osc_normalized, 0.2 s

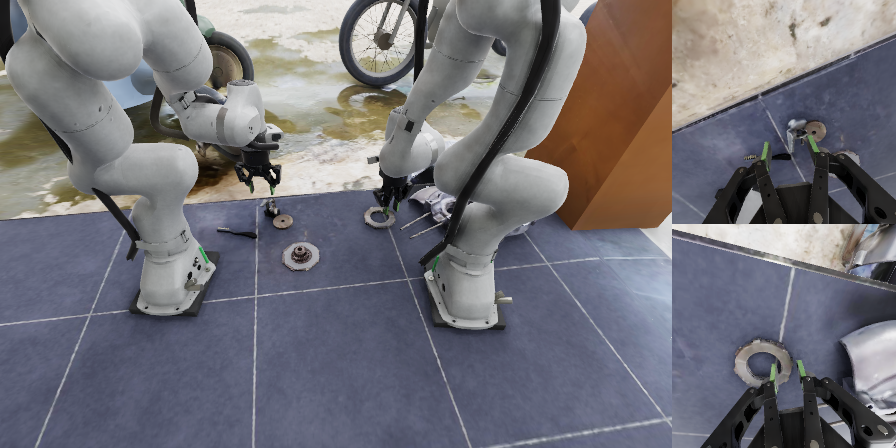R 268 -216 29, -1 0 -100, 49 -87 -1, 35. L 258 198 95, -1 -1 -100, -7 -100 1, 62. Camera -610 -80 788, 72 4 -69, 5 -100 0

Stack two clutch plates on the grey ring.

[-0.004, 0.002, -0.029, -0.007, -0.006, 0.002, 0.21, 0.000, 0.000, 0.000, 0.000, 0.000, 0.000, -0.42]
